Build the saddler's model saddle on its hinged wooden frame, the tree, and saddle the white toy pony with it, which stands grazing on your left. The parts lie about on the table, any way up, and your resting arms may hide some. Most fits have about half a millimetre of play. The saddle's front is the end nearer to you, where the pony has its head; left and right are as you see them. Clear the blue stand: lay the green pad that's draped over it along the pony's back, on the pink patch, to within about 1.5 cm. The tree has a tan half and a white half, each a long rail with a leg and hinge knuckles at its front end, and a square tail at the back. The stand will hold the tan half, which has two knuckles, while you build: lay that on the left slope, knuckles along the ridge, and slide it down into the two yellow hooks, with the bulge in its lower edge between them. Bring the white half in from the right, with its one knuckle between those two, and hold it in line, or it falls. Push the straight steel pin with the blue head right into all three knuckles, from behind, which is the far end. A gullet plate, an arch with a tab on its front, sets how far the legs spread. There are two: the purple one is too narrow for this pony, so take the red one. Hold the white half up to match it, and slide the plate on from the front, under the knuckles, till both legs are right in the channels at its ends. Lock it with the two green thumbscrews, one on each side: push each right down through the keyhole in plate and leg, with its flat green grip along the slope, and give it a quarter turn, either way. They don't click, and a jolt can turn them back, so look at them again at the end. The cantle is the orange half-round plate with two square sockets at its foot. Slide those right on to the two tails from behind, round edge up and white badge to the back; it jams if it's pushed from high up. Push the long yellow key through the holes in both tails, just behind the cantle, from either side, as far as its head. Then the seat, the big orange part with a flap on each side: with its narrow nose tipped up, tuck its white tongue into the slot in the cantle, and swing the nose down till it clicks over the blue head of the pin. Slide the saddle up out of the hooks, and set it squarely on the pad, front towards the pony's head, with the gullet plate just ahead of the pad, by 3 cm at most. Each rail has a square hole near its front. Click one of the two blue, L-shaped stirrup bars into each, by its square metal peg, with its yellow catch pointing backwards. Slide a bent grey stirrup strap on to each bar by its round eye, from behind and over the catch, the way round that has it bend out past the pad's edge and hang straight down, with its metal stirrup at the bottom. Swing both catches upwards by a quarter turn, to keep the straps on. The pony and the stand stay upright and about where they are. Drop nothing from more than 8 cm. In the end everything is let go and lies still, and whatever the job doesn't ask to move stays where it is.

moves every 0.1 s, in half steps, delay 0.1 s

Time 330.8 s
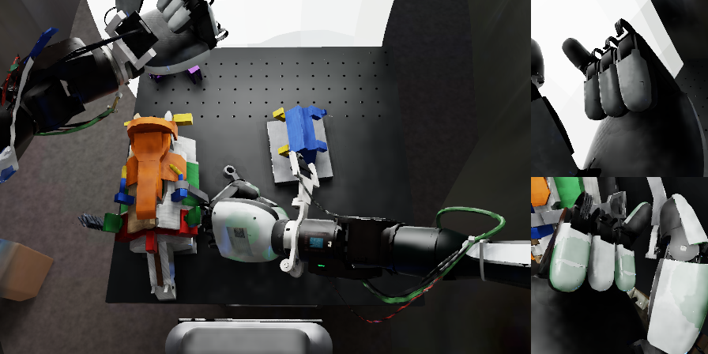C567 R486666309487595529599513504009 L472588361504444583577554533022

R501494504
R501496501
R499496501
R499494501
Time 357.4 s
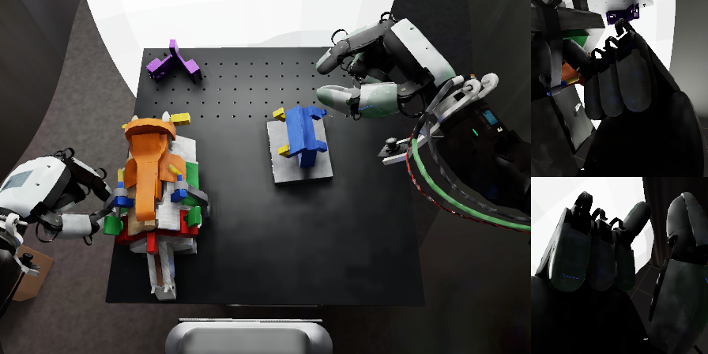C567 R513614332401484499500507400019 L436655306589543514487494599011

L497498503500498500512
L501498501500500500507
L501496501503500500505
L501496501501500499505
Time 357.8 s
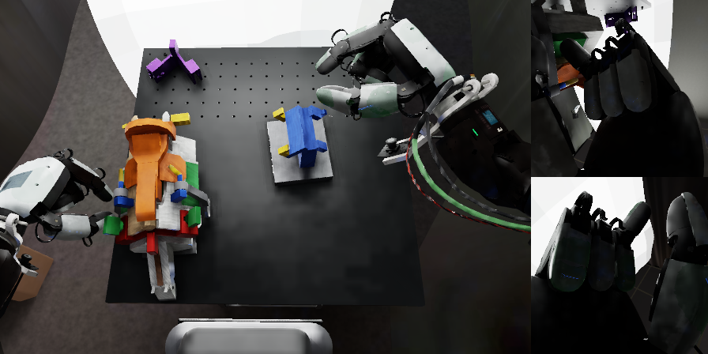C567 R513614332401484499500507400019 L435656306588544515486495599015

hold
L491490503
L483482502504502499500
L474482502
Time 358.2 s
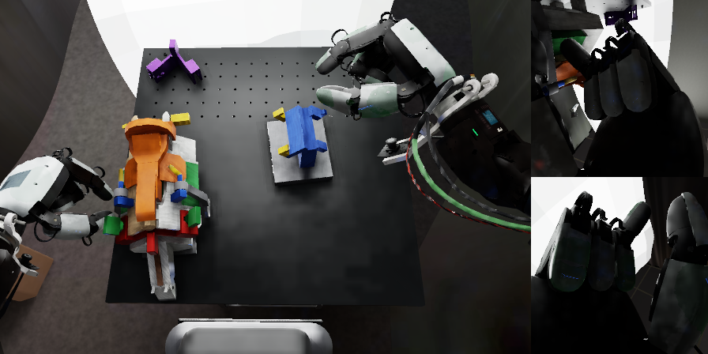C567 R513614332401484499500507400019 L435655306589543515486495599016

L473486501
L479490498
L483490497
L484490498
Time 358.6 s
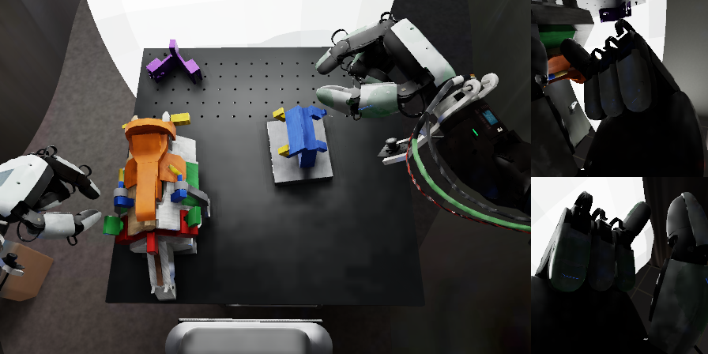C567 R513614332401484499500507400019 L430653306589543515486494599016

L484490498
L486490500
L492492500
L496494501
